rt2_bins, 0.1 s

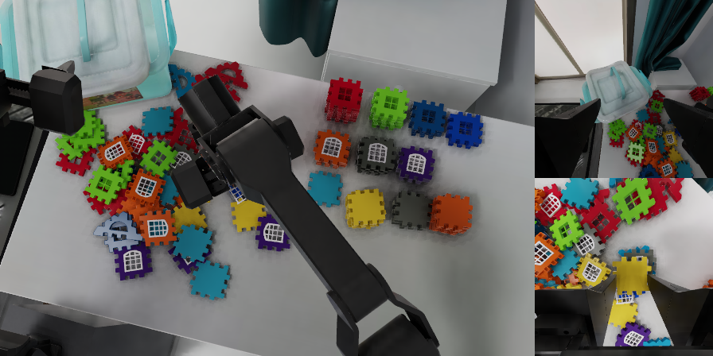R 359 95 43, 19 18 -96, 66 -75 -1, 39. L 357 318 282, 78 2 -62, 1 -100 -1, 86. Camera 163 -7 785, 25 6 -97, 25 -97 0

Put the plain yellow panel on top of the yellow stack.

0 127 127 132 128 128 128 255 128 128 128 128 128 128 0
